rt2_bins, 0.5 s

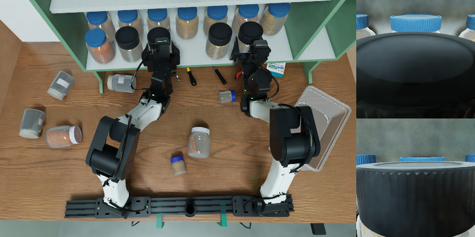R 560 -210 264, 97 3 23, 3 -100 0, 83. L 548 106 257, 99 10 -3, 10 -99 -1, 84. Camera 22 34 916, 35 1 -94, -1 -100 -2

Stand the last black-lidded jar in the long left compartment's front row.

0 129 128 126 128 128 128 67 130 128 127 128 128 128 66
